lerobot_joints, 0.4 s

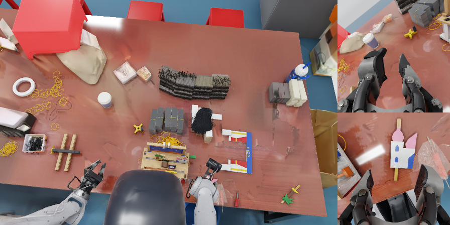R joints -96 -92 83 -117 -101 33 80, 334 -232 77, 36 -16 -92, -46 -89 -2, 72. L joints 79 -21 -23 -103 53 40 36, 363 277 171, 93 -35 -10, -35 -80 -48, 19. Camera 58 -50 1396, 44 2 -90, 8 -100 1
{"right_j1.pos": -96.4, "right_j2.pos": -92.0, "right_j3.pos": 83.2, "right_j4.pos": -116.9, "right_j5.pos": -101.0, "right_j6.pos": 33.1, "right_j7.pos": 79.7, "right_grip.pos": 60, "left_j1.pos": 79.2, "left_j2.pos": -20.8, "left_j3.pos": -22.8, "left_j4.pos": -103.1, "left_j5.pos": 53.0, "left_j6.pos": 40.0, "left_j7.pos": 35.8, "left_grip.pos": 16}

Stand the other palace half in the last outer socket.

{"right_j1.pos": -92.6, "right_j2.pos": -93.5, "right_j3.pos": 87.0, "right_j4.pos": -112.9, "right_j5.pos": -101.9, "right_j6.pos": 30.9, "right_j7.pos": 84.6, "right_grip.pos": 62, "left_j1.pos": 79.2, "left_j2.pos": -20.8, "left_j3.pos": -22.8, "left_j4.pos": -103.1, "left_j5.pos": 53.0, "left_j6.pos": 40.0, "left_j7.pos": 35.8, "left_grip.pos": 16}
